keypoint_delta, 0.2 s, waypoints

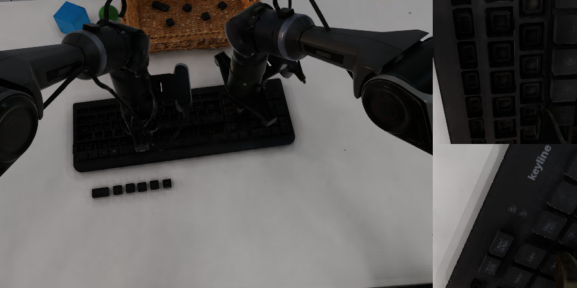R 51 650 395, -1 100 1, 54 2 -84, 3. L -133 644 350, -2 100 -3, 15 -3 -99, 30. Camera 684, 0 90 44, 100 0 0

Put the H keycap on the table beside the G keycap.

R502529500497500504502500496 L498503503503501497502500506
